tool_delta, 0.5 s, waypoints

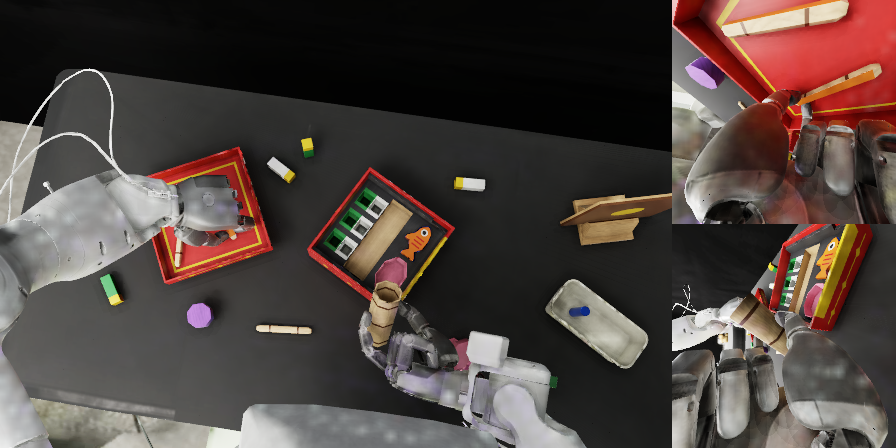R 73 879 39, -40 20 90, 90 29 33, 37, tips -51 -72 197, -49 -119 198, -26 -77 96, -8 -80 90, 10 -87 79. L -179 996 176, 8 99 -10, 83 0 56, 9, tips -42 87 189, -42 103 189, -25 79 99, -6 81 93, 14 87 84. Camera 1030, 0 98 19, 100 0 0

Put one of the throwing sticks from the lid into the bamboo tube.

R500500500500500500463t500500500r500500500 L497499483500500500491t500500500i500500500
